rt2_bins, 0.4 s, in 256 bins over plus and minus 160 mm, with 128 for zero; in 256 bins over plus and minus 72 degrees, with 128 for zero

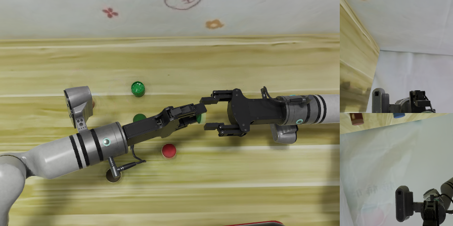R 295 -59 243, 3 98 20, -98 -1 17, 46. L 295 -27 252, 24 -94 -23, 16 -20 97, 35. Camera 157 32 863, 23 -3 -97, -11 -99 0

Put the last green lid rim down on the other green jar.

0 128 124 127 128 128 128 72 128 133 129 128 128 128 150
